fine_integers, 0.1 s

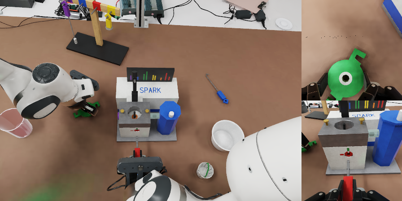R 218 3 95, 78 4 -63, 5 -100 0, 20. L 428 227 15, 20 -11 -97, -47 -88 0, 68. Camera 12 5 848, 49 -5 -87, 1 -100 7
21787,309,9522,-28164,-632,-13453,1996,42834,22656,1550,29755,-7452,3378,6780

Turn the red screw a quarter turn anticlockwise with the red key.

22161,455,9338,-28312,-587,-13451,0,42948,22607,1464,29786,-7357,3383,8190
